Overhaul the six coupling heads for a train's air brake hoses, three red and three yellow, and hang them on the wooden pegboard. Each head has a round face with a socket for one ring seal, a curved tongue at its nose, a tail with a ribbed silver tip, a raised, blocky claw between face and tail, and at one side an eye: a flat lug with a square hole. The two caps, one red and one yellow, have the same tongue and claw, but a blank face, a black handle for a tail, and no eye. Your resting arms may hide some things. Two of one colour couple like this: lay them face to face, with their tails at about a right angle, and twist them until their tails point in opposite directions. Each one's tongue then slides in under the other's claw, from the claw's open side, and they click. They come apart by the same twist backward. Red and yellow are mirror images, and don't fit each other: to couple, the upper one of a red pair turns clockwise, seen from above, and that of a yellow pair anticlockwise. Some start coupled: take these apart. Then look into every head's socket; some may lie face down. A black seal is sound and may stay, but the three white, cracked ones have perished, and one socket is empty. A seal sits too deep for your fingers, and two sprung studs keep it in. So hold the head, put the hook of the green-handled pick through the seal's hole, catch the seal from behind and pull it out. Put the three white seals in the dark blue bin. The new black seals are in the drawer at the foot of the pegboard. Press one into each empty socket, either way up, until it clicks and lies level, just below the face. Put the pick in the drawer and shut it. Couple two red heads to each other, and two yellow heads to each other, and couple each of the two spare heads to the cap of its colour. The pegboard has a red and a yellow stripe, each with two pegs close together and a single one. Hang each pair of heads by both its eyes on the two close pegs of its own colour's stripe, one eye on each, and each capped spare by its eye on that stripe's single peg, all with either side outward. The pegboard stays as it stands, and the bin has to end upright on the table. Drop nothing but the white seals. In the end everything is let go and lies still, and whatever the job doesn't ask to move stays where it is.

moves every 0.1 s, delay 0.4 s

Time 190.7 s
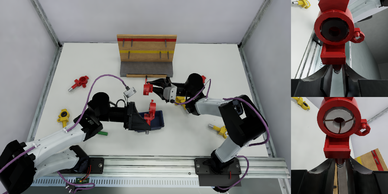C560 R501683372400495505508426567017 L504679322599510495506414449017

R534528492490501479490 L477513507505499518490
R531529490490500481490 L477512508504499517490
R536527489490501480490 L471512513505499517490
R536527485490500480490 L465516515504501519490
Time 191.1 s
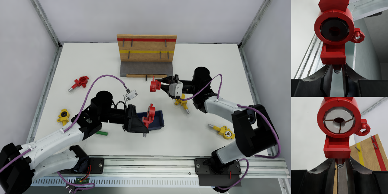C560 R512683375401507514504426567017 L501684321597524495518415450017

R533524485490500482490 L466514516503501517490
R534522486491501482490 L464514516502502517490
R534524484490501482490 L463514514502504516490
R535524485490501481490 L461513516502504516490
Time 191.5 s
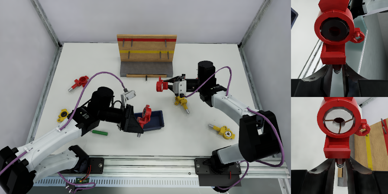C560 R522689377405526516494432573017 L494689324591541498534421449017

R536525486490501481490 L460512518503505516490
R535527486489501481490 L459511518503505516490
R535527485488501481490 L459511519502505516490
R524521485490499486490 L469506512502505511490
